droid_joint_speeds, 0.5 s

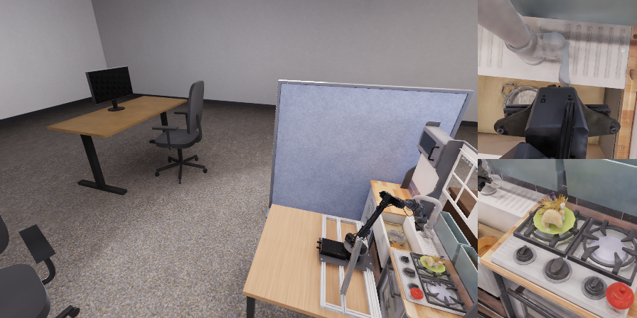R joints 42 29 -4 -13 50 43, 337 272 59, 32 5 -95, 12 -99 -1, 3. Camera -249 -997 997, -31 84 -46, 94 34 0

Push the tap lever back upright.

[-0.07, 0.09, -0.32, 0.05, 0.22, -0.14, 0.95]
